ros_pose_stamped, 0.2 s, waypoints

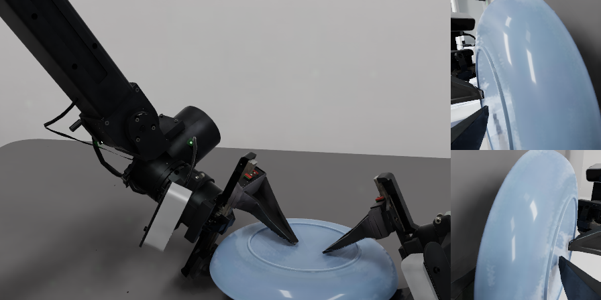R 226 -143 53, 29 84 -47, 17 43 88, 58. L 250 -68 51, -31 -84 -46, 14 43 -89, 64. Camera -331 -111 344, 95 16 -28, 16 -99 0
right_pose: {position: {x: 0.2255, y: -0.1429, z: 0.0535}, orientation: {x: 0.149, y: 0.843, z: 0.510, w: 0.083}}
right_gripper: {position: 0.0577}
left_pose: {position: {x: 0.2500, y: -0.0683, z: 0.0508}, orientation: {x: -0.143, y: -0.841, z: 0.513, w: 0.095}}
left_gripper: {position: 0.0640}

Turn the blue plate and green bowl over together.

right_pose: {position: {x: 0.2274, y: -0.1419, z: 0.0593}, orientation: {x: 0.142, y: 0.836, z: 0.523, w: 0.087}}
right_gripper: {position: 0.0521}
left_pose: {position: {x: 0.2510, y: -0.0681, z: 0.0557}, orientation: {x: -0.138, y: -0.835, z: 0.524, w: 0.095}}
left_gripper: {position: 0.0572}
